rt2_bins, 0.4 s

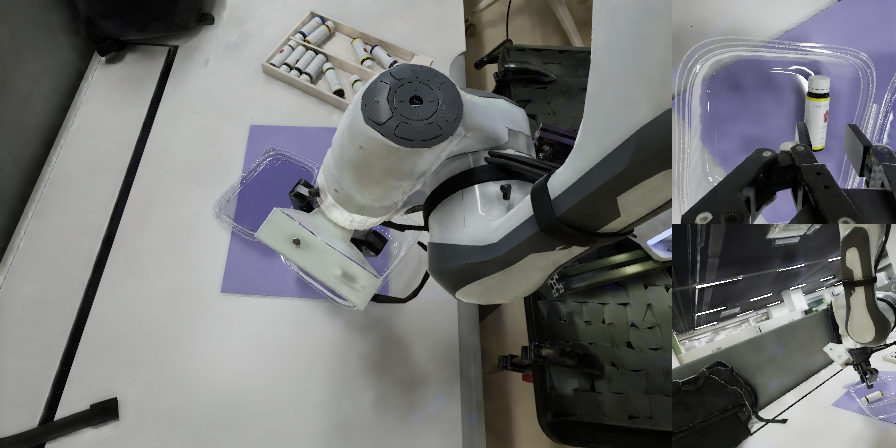R 462 83 90, 22 -14 -97, 85 -46 26, 33. Camera 422 350 668, 4 -44 -90, -100 -7 -1

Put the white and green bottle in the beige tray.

0 128 128 127 128 128 128 159
